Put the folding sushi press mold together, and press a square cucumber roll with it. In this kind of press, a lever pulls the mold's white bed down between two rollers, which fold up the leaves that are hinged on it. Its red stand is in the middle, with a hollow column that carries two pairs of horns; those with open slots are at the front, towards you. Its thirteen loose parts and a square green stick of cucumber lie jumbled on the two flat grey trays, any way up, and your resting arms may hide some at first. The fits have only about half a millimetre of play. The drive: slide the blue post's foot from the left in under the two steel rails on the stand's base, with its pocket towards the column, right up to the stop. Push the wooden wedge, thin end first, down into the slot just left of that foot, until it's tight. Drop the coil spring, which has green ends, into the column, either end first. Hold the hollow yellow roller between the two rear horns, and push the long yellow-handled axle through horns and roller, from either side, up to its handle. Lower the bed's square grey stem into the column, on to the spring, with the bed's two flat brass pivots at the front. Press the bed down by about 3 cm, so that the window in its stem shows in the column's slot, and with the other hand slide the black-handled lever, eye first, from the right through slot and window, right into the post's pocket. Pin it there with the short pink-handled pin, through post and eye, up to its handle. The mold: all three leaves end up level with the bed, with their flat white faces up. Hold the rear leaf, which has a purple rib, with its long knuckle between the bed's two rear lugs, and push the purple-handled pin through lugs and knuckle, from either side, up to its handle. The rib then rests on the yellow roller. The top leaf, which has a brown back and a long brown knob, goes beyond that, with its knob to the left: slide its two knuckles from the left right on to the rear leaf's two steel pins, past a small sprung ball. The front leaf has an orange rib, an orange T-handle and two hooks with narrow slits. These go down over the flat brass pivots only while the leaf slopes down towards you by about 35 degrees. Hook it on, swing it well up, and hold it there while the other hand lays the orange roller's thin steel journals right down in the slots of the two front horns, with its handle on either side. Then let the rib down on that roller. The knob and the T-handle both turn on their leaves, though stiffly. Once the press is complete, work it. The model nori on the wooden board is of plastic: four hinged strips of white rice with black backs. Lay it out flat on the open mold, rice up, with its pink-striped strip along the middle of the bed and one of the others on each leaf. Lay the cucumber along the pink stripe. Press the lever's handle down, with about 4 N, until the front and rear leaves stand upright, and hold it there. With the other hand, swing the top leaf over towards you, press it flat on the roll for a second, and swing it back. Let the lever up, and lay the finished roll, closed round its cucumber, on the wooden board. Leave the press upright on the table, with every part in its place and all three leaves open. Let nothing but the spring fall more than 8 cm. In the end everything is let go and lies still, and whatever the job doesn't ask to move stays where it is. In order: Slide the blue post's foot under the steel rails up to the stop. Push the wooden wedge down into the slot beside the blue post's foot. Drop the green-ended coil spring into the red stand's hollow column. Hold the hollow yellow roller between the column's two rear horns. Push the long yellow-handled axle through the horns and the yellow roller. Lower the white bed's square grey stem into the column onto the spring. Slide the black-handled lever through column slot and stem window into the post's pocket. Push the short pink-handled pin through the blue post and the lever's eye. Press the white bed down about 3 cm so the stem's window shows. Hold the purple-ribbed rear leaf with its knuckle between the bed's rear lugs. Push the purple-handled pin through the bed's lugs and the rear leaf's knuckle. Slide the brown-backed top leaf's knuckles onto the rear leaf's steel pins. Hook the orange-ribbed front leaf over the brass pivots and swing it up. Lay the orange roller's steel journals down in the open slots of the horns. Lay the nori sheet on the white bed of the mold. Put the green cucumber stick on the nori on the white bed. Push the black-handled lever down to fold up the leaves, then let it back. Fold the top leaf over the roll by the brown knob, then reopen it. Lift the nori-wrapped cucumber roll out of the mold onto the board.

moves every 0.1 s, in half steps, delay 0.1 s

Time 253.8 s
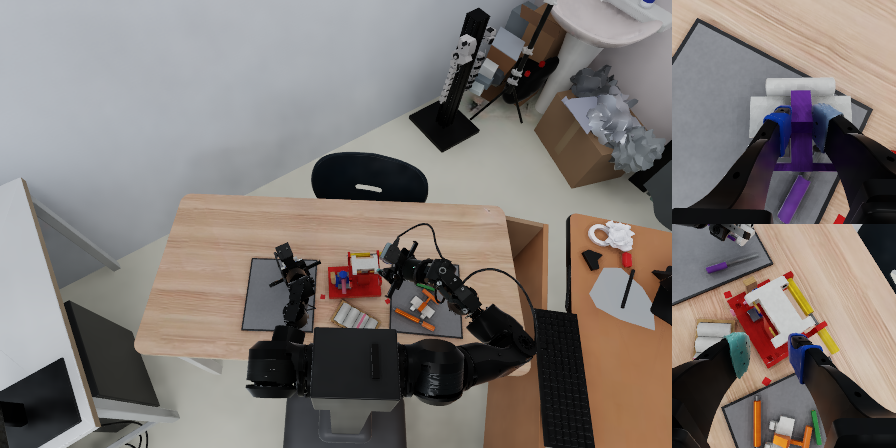C562 R528748350439567543549489586025e592715286 L463789367480575563591490541014e463746283

R493512476532486507500 L542458473495514465490
R495516475529486507500 L541458475496514466490e502502474
R496516476529486507500 L544458472496514466490e506502477
R498516479531488506500 L547460470497514463490
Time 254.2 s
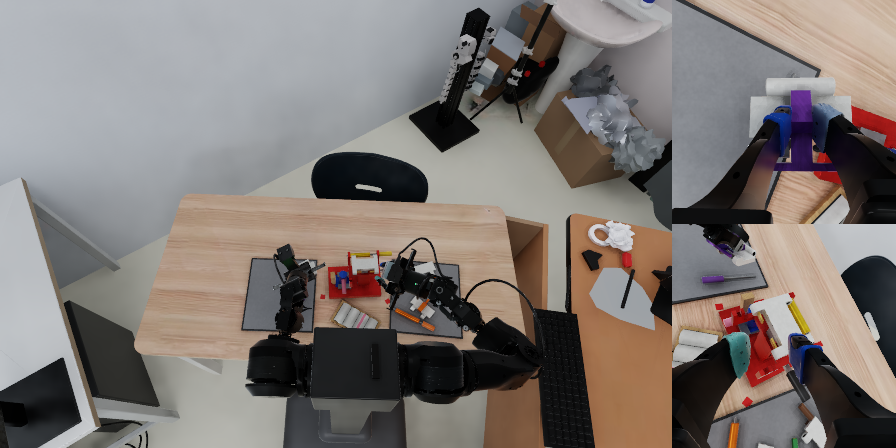C562 R526748346431551551541469586025e594713280 L472782362506580560590470532014e461747277

R500520478529488504540 L547460470497514463490
R499520477529488504540 L543460471495514465490
R497520478528488505540 L543460471495514467490
R495520479529486507530 L543460471496514466490
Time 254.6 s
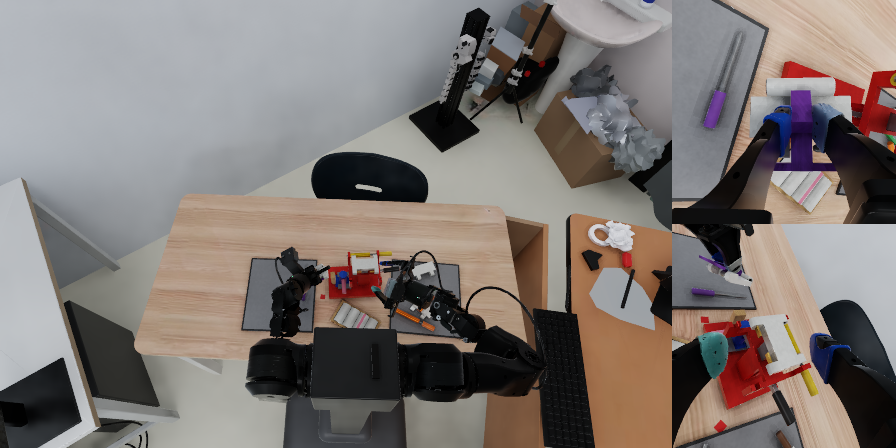C562 R525749343424534555535449579064e594713276 L482775355532577555582448525014e461747274

R495518479531486506517 L547460470495516465490
R494518477529488507506 L546460471495514465490e491498494
R494518477529488507500 L547460470495514465490e488498493
R494520477531486506500 L543464468495516467490
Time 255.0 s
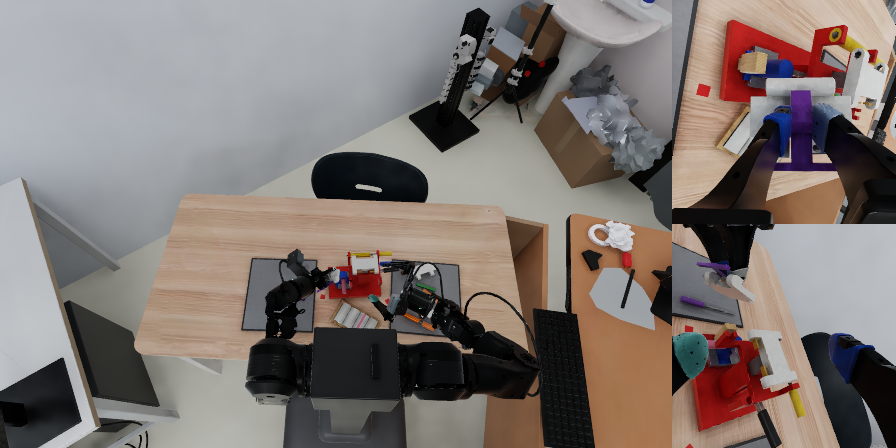C562 R524750340417515554531432567087e592716275 L492767349556568548569430519014e461746272

R495518479531486506500 L545462467494516466490
R495518479531488506500 L543460471495514465490
R496518481531488506500 L545460470495516465490e490498492
R495516482531486506500 L543460468495516465490e485498493
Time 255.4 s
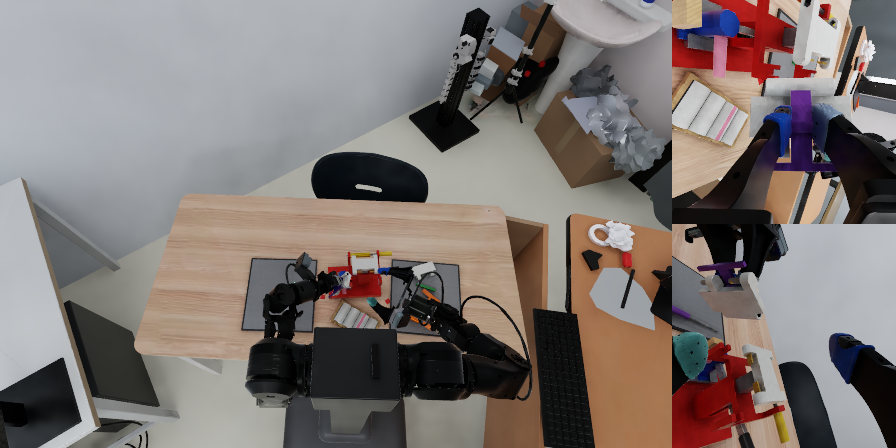C562 R522751336412498547529419550087e589721276 L501759343576553538552416516014e461746270

R498514489517492503500 L525480480496510481490
R497512492516494501500 L524482481496508481490
R495510486521492503500 L530476480496510476490
R494510487519492504500 L530476477494510477490
